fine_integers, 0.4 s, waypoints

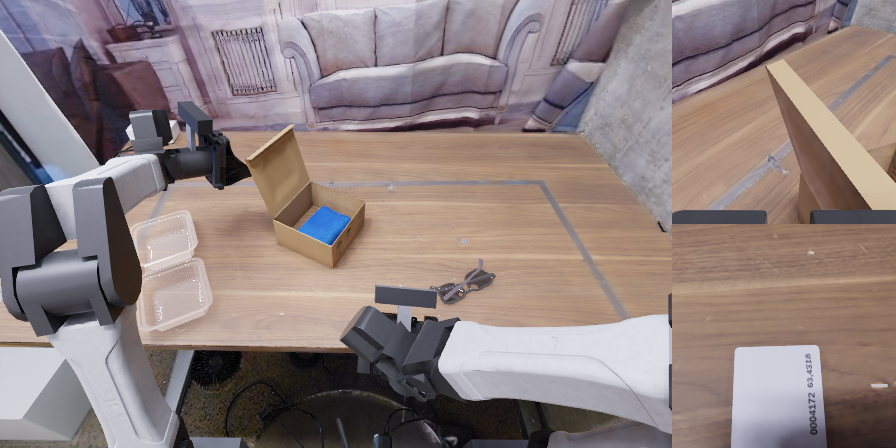R 195 -69 -2, 64 -5 -77, -9 -100 -1, 74. L 525 219 164, 60 -75 -27, -78 -63 3, 0. Camera -62 24 622, 69 1 -72, 1 -100 -1
19471,-6947,-223,29304,-1461,10679,7400,52477,21936,16424,19488,-9084,14556,0

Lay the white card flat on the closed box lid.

19871,-6944,-623,29285,-745,10496,4413,54082,21347,17424,18921,-9095,14920,0
